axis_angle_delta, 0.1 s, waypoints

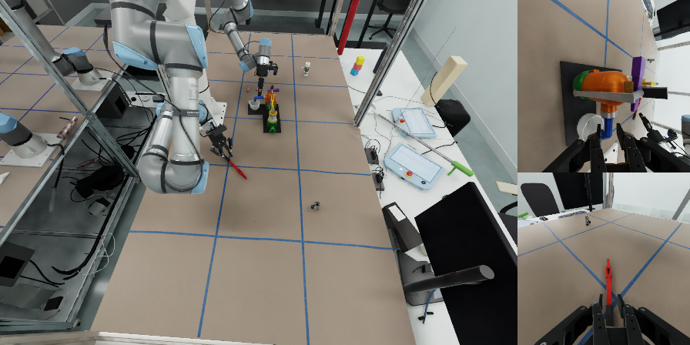R 206 -372 50, 51 -49 -71, -71 -71 -2, 33. L 353 101 116, -7 -71 -70, 5 -70 71, 33. Camera 402 -1118 1009, -2 56 -83, 100 6 1

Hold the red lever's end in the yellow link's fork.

right position: 0.0 0.0 -0.1; rotation: -0.33 -0.52 -0.79 0.3; gripper: 3.2
left position: 0.3 1.3 2.1; rotation: -0.78 0.25 -0.57 0.7; gripper: 3.3
